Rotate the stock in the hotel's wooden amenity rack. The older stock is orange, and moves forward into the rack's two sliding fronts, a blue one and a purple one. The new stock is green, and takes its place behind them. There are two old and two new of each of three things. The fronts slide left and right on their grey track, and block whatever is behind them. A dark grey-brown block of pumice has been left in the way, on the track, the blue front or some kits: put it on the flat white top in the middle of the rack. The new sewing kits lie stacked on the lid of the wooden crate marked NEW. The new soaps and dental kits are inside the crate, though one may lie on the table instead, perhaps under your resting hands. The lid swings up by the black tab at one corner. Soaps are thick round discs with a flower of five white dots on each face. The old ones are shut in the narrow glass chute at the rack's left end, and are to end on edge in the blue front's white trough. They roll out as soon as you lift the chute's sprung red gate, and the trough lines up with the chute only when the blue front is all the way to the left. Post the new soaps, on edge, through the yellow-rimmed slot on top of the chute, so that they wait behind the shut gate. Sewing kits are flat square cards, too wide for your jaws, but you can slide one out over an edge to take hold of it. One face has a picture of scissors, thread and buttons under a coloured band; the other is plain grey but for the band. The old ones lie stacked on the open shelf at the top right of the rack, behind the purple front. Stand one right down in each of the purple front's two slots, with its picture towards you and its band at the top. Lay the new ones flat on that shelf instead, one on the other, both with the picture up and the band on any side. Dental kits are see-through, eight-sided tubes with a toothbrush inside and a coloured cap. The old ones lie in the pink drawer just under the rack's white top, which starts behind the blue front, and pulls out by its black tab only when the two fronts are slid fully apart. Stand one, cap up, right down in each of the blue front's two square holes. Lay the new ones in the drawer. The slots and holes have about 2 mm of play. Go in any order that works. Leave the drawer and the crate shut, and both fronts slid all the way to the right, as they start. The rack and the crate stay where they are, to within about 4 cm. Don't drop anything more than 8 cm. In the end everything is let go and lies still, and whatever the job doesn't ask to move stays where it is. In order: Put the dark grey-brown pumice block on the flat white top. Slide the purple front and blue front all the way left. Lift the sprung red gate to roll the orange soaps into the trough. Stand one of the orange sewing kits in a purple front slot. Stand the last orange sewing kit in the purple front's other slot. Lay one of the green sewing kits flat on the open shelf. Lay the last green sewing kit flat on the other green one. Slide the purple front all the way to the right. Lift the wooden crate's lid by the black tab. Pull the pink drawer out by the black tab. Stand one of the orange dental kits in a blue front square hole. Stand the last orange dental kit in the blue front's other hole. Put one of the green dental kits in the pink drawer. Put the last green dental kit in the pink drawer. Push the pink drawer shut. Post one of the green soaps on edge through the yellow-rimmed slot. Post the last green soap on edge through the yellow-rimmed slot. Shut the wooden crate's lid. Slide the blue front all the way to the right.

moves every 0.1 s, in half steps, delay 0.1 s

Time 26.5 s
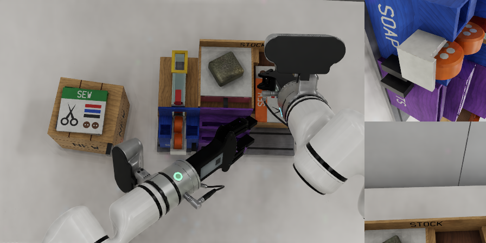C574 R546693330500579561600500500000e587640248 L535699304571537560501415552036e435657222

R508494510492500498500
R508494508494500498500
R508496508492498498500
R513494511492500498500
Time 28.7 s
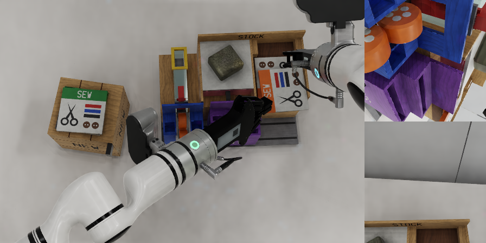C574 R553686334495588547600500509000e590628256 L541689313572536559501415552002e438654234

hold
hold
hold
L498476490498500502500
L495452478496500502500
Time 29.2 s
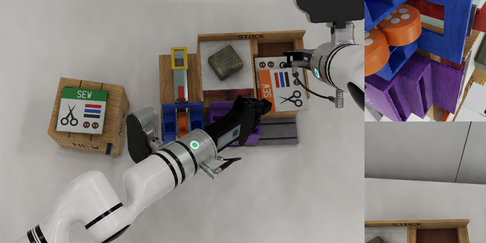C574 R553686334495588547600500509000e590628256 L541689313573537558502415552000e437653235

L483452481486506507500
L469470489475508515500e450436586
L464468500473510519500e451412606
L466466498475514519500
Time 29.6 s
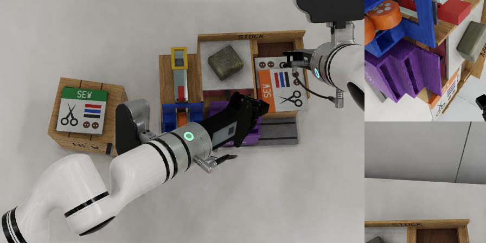C574 R553686334495588547600500509000e590628256 L537679309572551548510425565000e430644246

L464468498473512517500
L466466498471512517500
L466468500471512517500
L468464497471512517500
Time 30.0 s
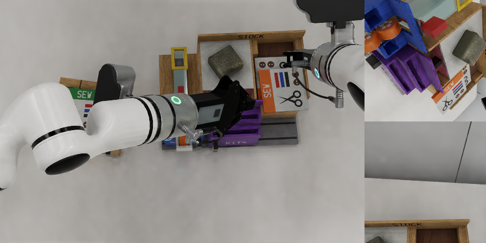C574 R553686334495588547600500509000e590628256 L530673309568567529525442577000e426626261

L480478497511536520500
L496488496551562522500
L498502496561568521500
L502498498563568519500
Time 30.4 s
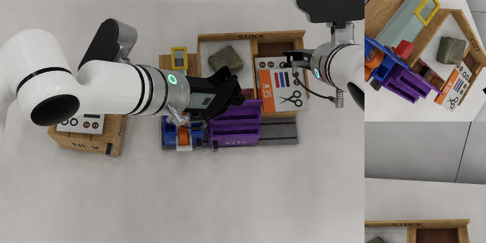C574 R553686334495588547600500509000e590628256 L527670308566572522555435552000e427617265

L502500498561568521500
L502500496563570521500
L502498498563568519500
L500502498561568521500
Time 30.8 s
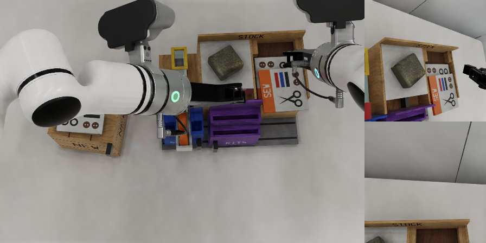C574 R553686334495588547600500509000e590628256 L528670308566572522575436484000e426615266

L498502498561568521500
L500500498561568521500e500500500
L500500498563568521500
L502502496563570521500
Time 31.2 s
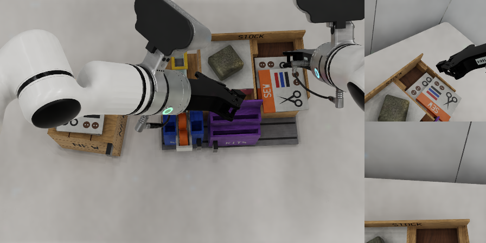C574 R553686334495588547600500509000e590628256 L528670309566572522558471424000e426614266

L500504496561570521500
L500500498561568519500
L486524491526544507500
L469550477492520498500
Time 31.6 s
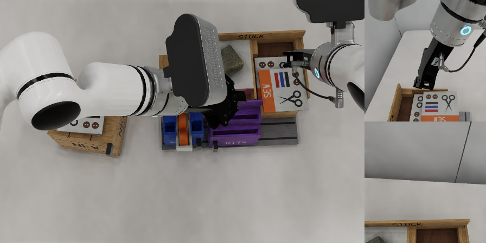C574 R553686334495588547600500509000e590628256 L527671308567572521514516402000e425613266

L465558478480508497500
L475548475482510495500
L479542479486510495500
L481538479486506497500
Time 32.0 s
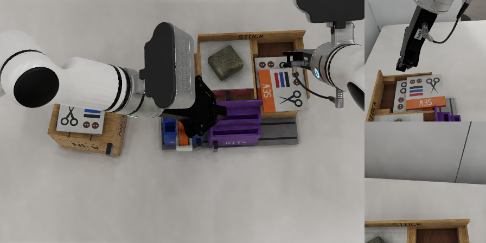C574 R553686334495588547600500509000e590628256 L521681305569572508504508400000e424619263

L487528483488506497500
L491522486492506496500
L496514490494502498500
L500512492
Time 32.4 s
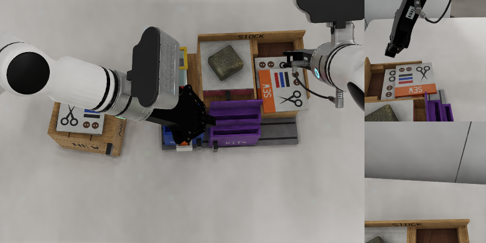C574 R553686334495588547600500509000e590628256 L518686303570571501500502400000e425623262

L500514494
L500516494
L500516496
L500516496498502500500
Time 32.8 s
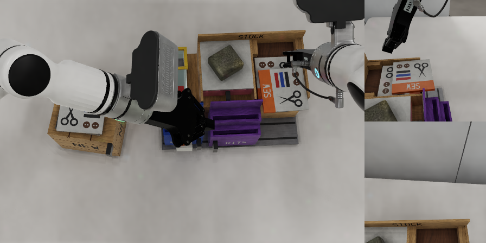C574 R553686334495588547600500509000e590628256 L517688302571571500500501400000e425624261

L500516494
L502510494
L502506494e504514494
L500504496e504512494
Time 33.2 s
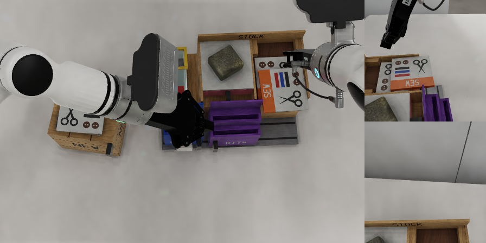C574 R553686334495588547600500509000e590628256 L517691302570571500499500400000e426625261

L502504494
L502502496
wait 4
R499506470500490504500 L504492504508496500532
R499510440498482508500 L510484508516490499532
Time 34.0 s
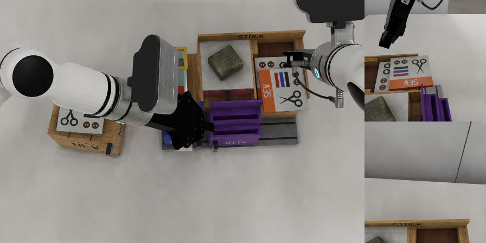C574 R553686333494588548599501511000e591628255 L518691302571571500500501400003e426626260

R507518426494482508500 L511482512520488499524
R508512450496490506500 L503488512516490499506
R502516450498490506500 L505486512516490499500
R497518440498484508500 L509482512520488501500
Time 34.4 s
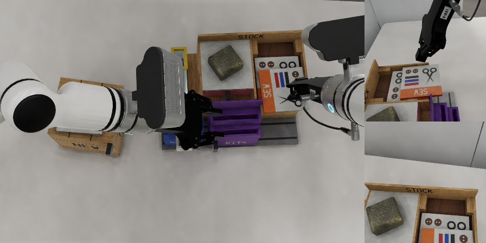C574 R552688320483588545597506524000e600632245 L520687304570569515509513401031e421627258

R499524428496482510500 L513478511524488501500
R502516456498492508500 L506486510516494501500
R495528468498500508500 L506486510516494501500
R480544467500500510500 L511480512520488499500
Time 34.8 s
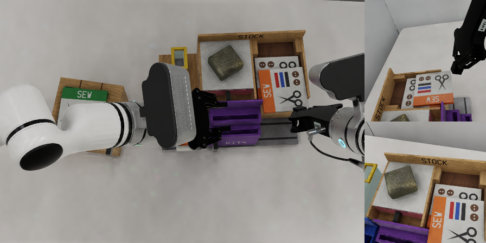C574 R552692310475587543594512531000e604637235 L522684306568567530517525405031e419628255

R476556457500498510500 L516478507524488499500
R473558469500502510500 L514482507522488501500
R471562481500506510500 L518478509522488499500
R465566484502506510500 L518478509522488499500
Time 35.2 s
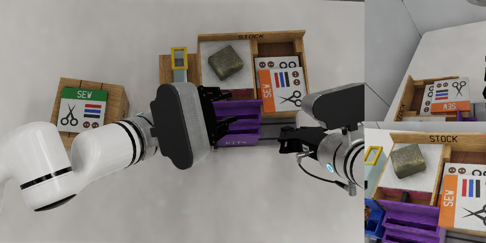C574 R548703304471585543594517531000e603643227 L524680308565562545525538411031e421634252

R477540489502504508500 L512488501512492499500
R476534503 L516482503516490499500
R473540521 L521472511526484499500
R461528512 L522478501493468472500
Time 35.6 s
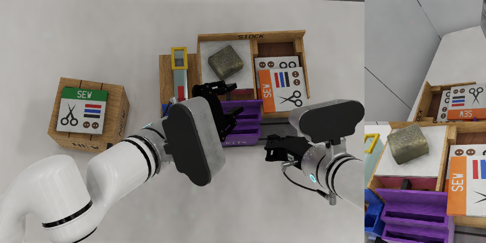C574 R544713304469584544594520528000e599648223 L526676311560554559532550420031e427643246

R454504504 L512492495455454446500
R470496499 L502500498443452439500
R484498499 L508502492443454439500e530524467
R508482490 L508502492443452439500e527518475
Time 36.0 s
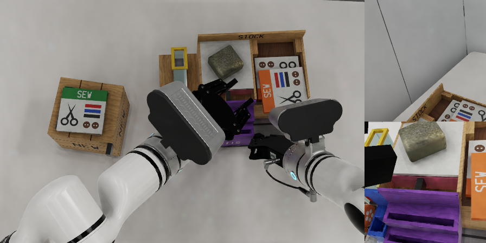C574 R538715305468584544594520529000e595649224 L528674312559550563569509428031e437653235

R519466481 L504500496445454442500
R539472468502500506500 L502498498445454440500
R554488455502500510500 L508500494443454439500
R542500466500502506500 L510500494466472464500e512504493
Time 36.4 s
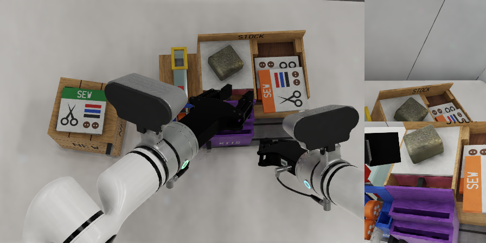C574 R542710300465582545592523531000e600648220 L527674312558551563580452465031e444657229

R518500489 L508500496466474466500e500500502
L500498500454460450500
L500500498445452440500
L504498496445454440500e494498502
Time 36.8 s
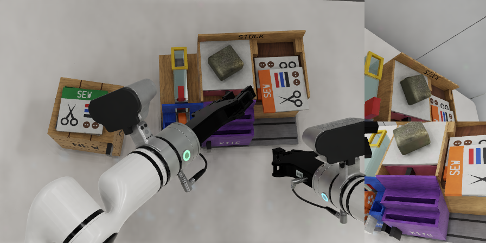C574 R546710297464582545592524530000e603646214 L528674311558551563562421506031e447658227

L504496500447454442500e492498506
L502496500447454442500
L516524495478476461500
L526552491507494480500e479510441
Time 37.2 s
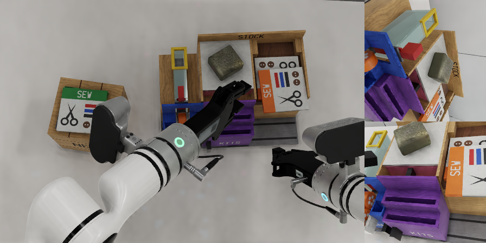C574 R546710297464582545592524530000e603646214 L529675311559550564517415550031e446658226

L518552493512496489500e478506457
L510548498514496491500
L518548495516498489500
L518550493512496489500
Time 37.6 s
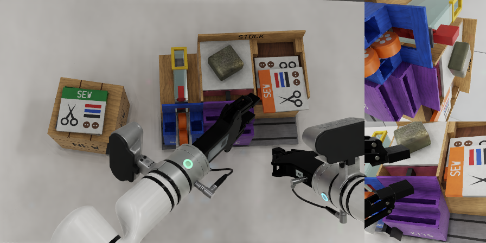C574 R546710297464582545592524530000e603646214 L534687309562537569507410543031e444660216

L514522497508498494500
L512516495510502498500
L512518497508500494500
L514524493508500498500
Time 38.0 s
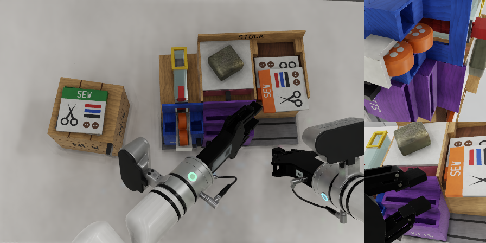C574 R546710297464582545592524530000e603646214 L536692309562531572500408540031e445660213

L514514495510502500500
L512510495512502501500
L510510498508502502500
L510508498510504504500
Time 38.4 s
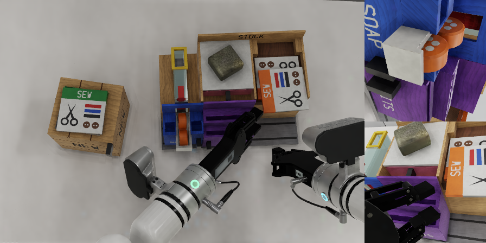C574 R546710297464582545592524530000e603646214 L537696308562527573497407537031e445660215

L508508498508502500500
L510508496508502502500e484492543
L506506500508502504500e486492545
L500502504
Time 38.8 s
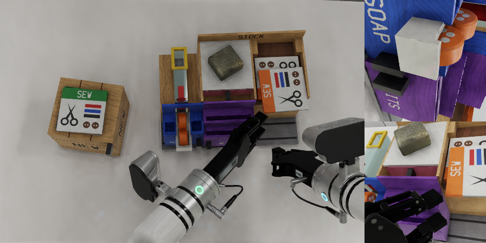C574 R546710297464582545592524530000e603646214 L539698307563524574497406534031e444659220

hold
hold
hold
L513500513
L525500527
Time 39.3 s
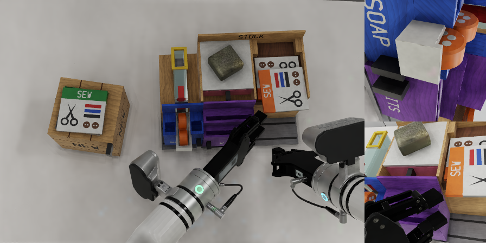C574 R546710297464582545592524530000e603646214 L539698308563524574497406533031e444659223

L531496529
L533496524e522486551
L519484517500500498479e508488538
L506470510502500498479
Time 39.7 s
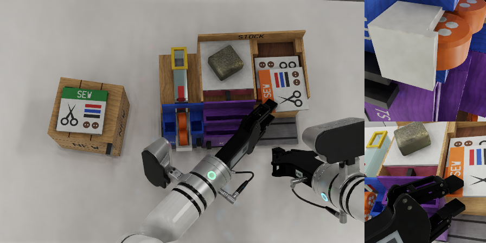C574 R546710297464582545592524530000e603646214 L544698313563524574497406533027e447657229

L498468508500500498486
L496472508
L498484504498498498489e489494515
L498498500498498498490e493494514
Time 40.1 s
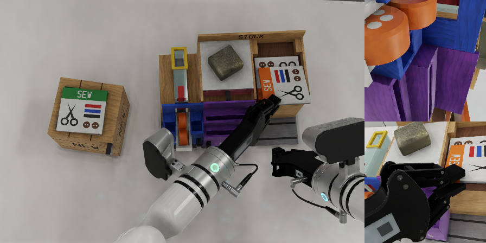C574 R546710297464582545592524530000e603646214 L545692315563523574497405532008e446657231

L500500500500500500495
L498500500500500500495
L500500500500500500495
L499478486496502500495
L499456472494504500495
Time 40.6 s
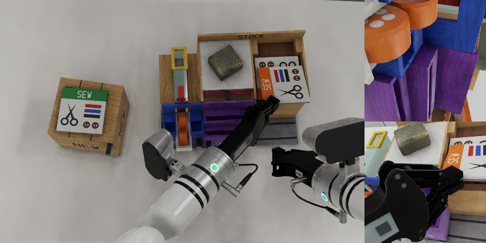C574 R546710297464582545592524530000e603646214 L544691315563523574498405532006e444655234

L483462469482510499495
L467476476474514505495
L455480480472518509495
L459480476474520511495
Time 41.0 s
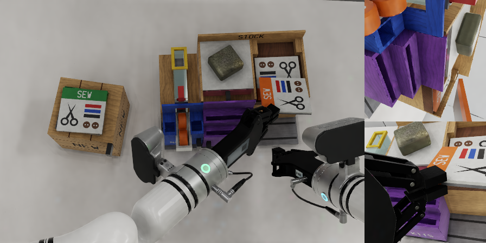C574 R546710297464582545592524530000e603646214 L541683306570536562503412547006e432644245

L455478480474520511495
L459476480474520509495
L459474482474520509495
L459472478474520509495
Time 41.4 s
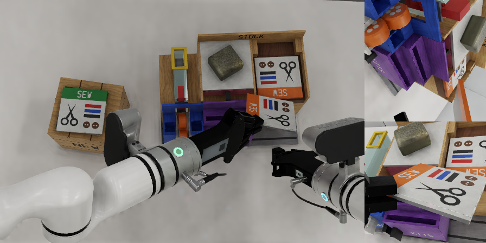C574 R546710297464582545592524530000e603646214 L535680301575550545515422561006e422623259

L461466480474520507495
L463466480474520507495
L478472497523538517495
L496478508571560523495
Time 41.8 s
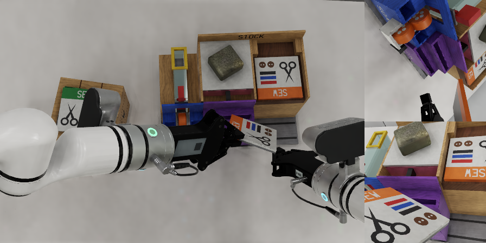C574 R546710297464582545592524530000e603646214 L527676296576560524532434568006e421596266

L502496502585568524495
L500500500583566524495
L500500500583564524495
L500502498583566524495
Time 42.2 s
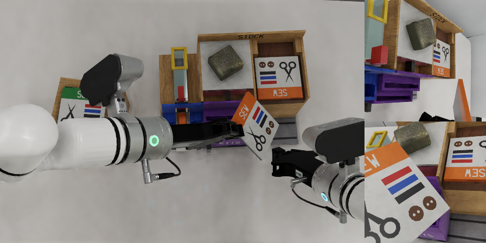C574 R546710297464582545592524530000e603646214 L527674296576560523562422498006e423591267

L502500498583566524495
L500502498581566526495
L500500498583566526495
L502498498583566524495
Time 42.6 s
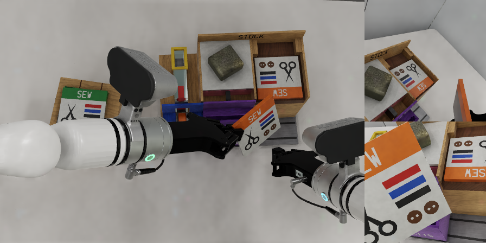C574 R546710297464582545592524530000e603646214 L527675296576560523555458428006e423591267

L500500500583566524495
L500500498583566524495
L487522515537542518495
L473542527493518514495
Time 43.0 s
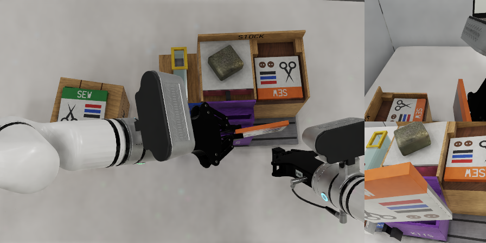C574 R546710297464582545592524530000e603646214 L527675297577561521516514402006e423591267

L465550524482504511495e494542498
L474548503482506509495e510528504
L487530513484504505495
L487526515488504505495
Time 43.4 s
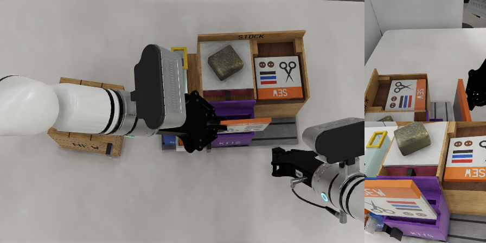C574 R546710297464582545592524530000e603646214 L521683304573568511509507401006e423600267

L488528501488504505495
L494518504492502502495
L498516502494502502495
L500514498
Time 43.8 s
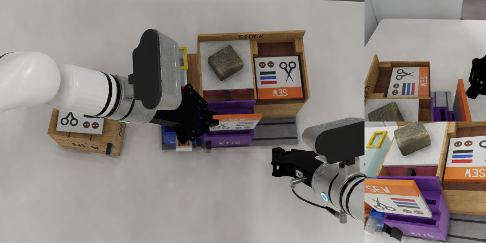C574 R546710297464582545592524530000e603646214 L519687305571570506507502400006e425604268

L504512498
L502512498
L500514498
L500514498
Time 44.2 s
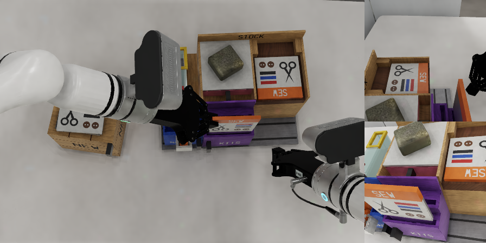C574 R546710297464582545592524530000e603646214 L519690305571571505506501400006e426606268

L500510500
L500504498
hold
hold
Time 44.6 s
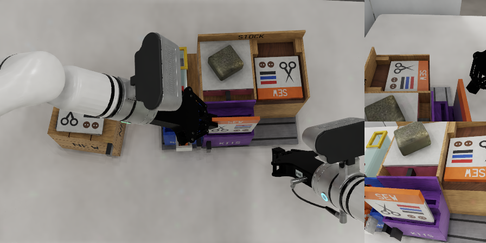C574 R546710297464582545592524530000e603646214 L519691304571571505506500400006e426608267

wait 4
L498504500500500496495
L494508502500500492495
L492510498498498494495
L498510496
L502508498
